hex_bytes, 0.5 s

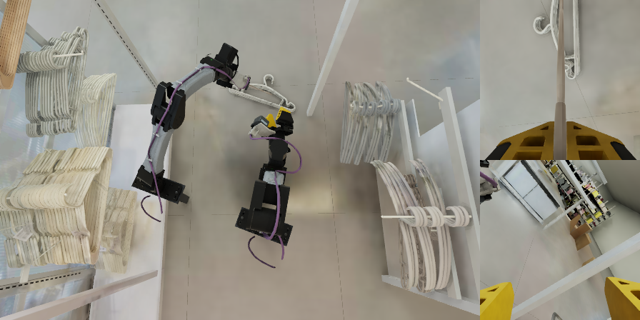R 70 937 433, 1 3 100, 59 -81 1, 59. L -102 1093 684, 22 90 38, -40 44 -80, 3. Camera 1543, -6 96 27, 100 6 0

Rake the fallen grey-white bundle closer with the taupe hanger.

7FB7FC8048008008005D58017FD80481081D80EFFF
